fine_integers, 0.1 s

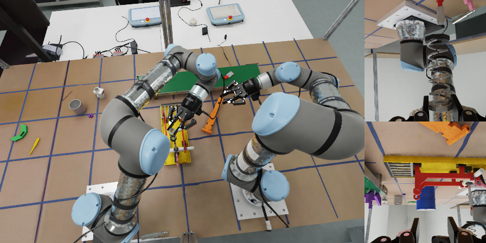R 433 -258 216, -12 90 -43, -99 -13 1, 38. L 261 12 297, -72 65 -24, -68 -74 2, 30. Camera -36 -11 1019, 42 -3 -91, -11 -99 -2
43348,-25792,21598,-16383,14473,10473,3821,26088,1183,29687,-20236,8080,16036,3016

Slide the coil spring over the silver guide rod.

43347,-25810,21602,-16382,14475,10472,3788,25685,969,29662,-20045,8267,16276,49
